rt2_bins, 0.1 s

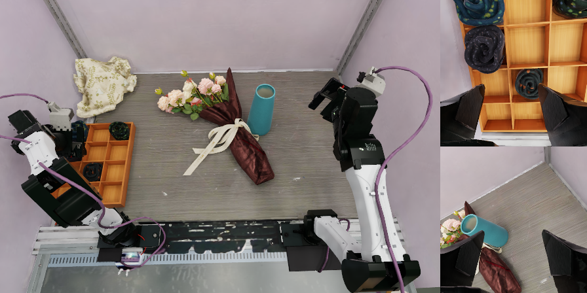R 309 -325 342, 93 -22 -28, -31 -90 -32, 86. L 271 511 134, 55 4 -83, -3 -100 -6, 74. Camera -184 -7 953, 49 0 -87, -1 -100 -1

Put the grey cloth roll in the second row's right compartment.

0 128 128 128 128 128 128 0 132 133 128 132 134 127 16
